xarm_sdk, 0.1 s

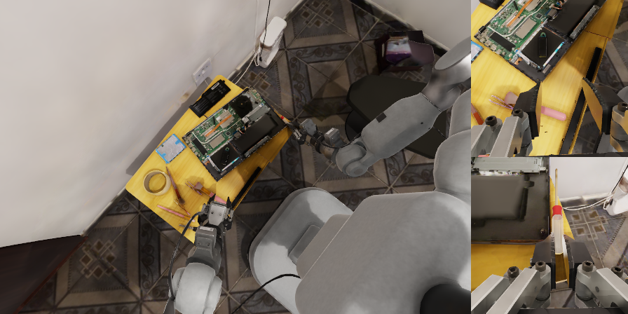R 327 -306 14, 76 -13 -64, -16 -99 2, 11. L 329 85 199, 31 -53 -79, -87 -50 0, 38. Camera 287 71 965, 12 -14 -98, -76 -65 0
right.set_servo_cartesian([326.7, -305.9, 14.5, 178.6, -50.2, -8.1])
right.set_gripper_position(95)
left.set_servo_cartesian([329.0, 85.4, 198.8, -180.0, -37.9, -60.0])
left.set_gripper_position(319)

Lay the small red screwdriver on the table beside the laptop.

right.set_servo_cartesian([325.6, -297.5, 13.7, 179.8, -50.0, -8.5])
right.set_gripper_position(0)
left.set_servo_cartesian([328.8, 85.7, 198.6, -180.0, -37.9, -59.8])
left.set_gripper_position(320)
